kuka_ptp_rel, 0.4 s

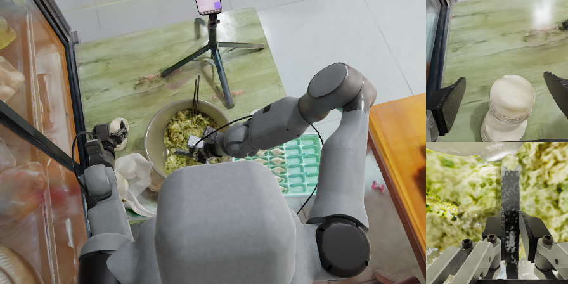R joints -155 -72 68 97 90 -3 10, 393 70 49, 19 51 -84, 94 -35 0, 18. L joints 76 -85 -46 -109 -1 37 15, 500 333 133, 82 4 -57, 5 -100 0, 77. Camera -22 11 1300, 34 -2 -94, -9 -100 -1

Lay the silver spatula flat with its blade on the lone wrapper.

R: PTP_REL {A1 0.23, A2 -0.24, A3 0.05, A4 -0.17, A5 0.20, A6 -0.60, A7 -0.54}
R: GRIP(68.3)
L: GRIP(77.1)
